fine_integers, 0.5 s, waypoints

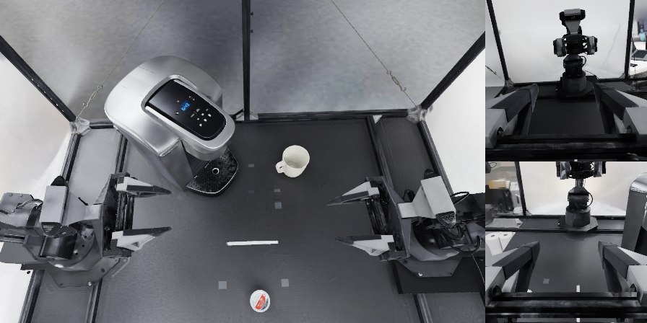R -13 -155 313, -5 100 -2, 100 5 0, 60. L 5 165 345, 4 -99 13, -100 -4 -5, 60. Camera -143 18 841, 44 0 -90, -3 -100 -2
-1289,-15490,31260,-11821,-12463,-11605,6000,549,16527,34495,11177,-11371,13379,6000

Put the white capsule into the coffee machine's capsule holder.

-8541,-8086,17685,-12656,-15838,-8851,6000,4481,12632,37704,10835,-12446,19856,6000
